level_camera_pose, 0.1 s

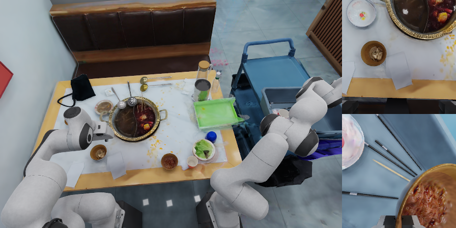R 899 936 672, 21 95 23, 63 -31 71, 5. L -414 902 418, 2 100 0, 99 -2 11, 78. Camera 1258, -2 84 54, 100 2 0
R725734418521595523563469571005 L397726354502600500599498511078

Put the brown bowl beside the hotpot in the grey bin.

R725737418521595523562469572000
